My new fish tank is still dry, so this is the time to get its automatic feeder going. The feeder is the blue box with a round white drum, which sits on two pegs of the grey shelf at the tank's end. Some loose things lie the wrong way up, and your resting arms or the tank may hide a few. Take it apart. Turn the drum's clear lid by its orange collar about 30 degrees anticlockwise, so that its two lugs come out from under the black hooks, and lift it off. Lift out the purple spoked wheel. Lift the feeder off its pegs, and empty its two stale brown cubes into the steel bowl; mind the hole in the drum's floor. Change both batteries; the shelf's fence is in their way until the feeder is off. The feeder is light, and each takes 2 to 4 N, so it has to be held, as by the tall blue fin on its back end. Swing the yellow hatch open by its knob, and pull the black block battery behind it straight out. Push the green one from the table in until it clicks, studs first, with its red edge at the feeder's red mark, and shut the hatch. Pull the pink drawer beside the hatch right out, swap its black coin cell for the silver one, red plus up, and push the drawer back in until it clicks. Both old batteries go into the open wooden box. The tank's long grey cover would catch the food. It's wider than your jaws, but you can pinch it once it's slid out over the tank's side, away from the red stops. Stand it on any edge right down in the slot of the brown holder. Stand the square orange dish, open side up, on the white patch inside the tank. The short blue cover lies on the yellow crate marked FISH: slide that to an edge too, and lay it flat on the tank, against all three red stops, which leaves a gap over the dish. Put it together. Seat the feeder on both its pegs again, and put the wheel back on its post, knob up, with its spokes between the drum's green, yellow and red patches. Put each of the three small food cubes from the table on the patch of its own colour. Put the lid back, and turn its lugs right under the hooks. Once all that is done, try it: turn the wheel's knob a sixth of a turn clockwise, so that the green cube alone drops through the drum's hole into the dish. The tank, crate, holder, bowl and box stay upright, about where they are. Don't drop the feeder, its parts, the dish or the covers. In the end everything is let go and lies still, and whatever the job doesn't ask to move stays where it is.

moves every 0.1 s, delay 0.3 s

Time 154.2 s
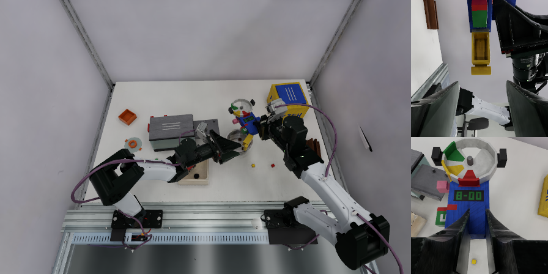C560 R544680375457524587590501544016 L527686349590500543500400500059

hold
R495497500500501500490
R489495499500503500490
R485495498
R484497496500502501490
R489501496
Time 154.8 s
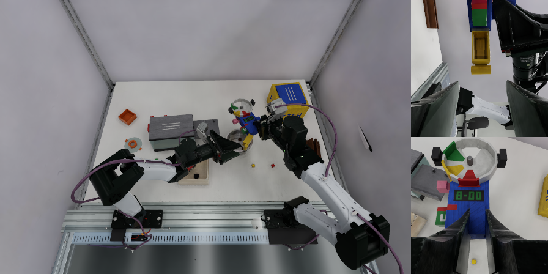C560 R544680376457524587590501544016 L527686349591500542500400500059

R493502497499503501490
R493502497
R493502497
R493502497499501501490
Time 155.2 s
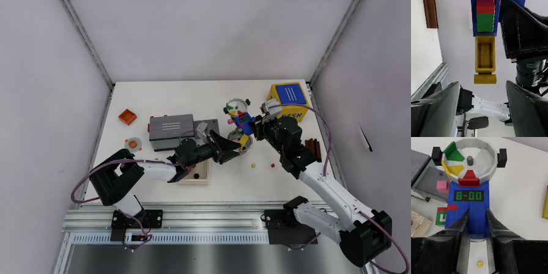C560 R539678374457524587590501544016 L527686349591500542500400500059

R493502497
R495502498
R496502499
R498501500
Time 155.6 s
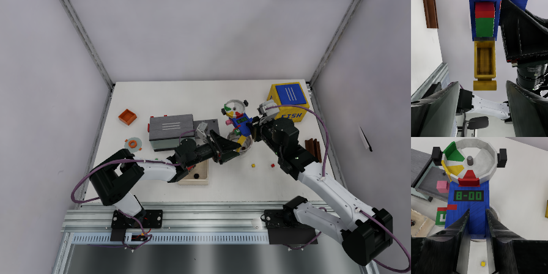C560 R537679373457524587590501544016 L527686349591500542500400500059

hold
hold
hold
hold
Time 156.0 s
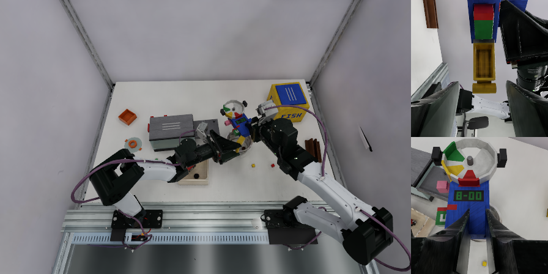C560 R536679373457524587590501544016 L527686349591500542500400500059

hold
hold
hold
hold
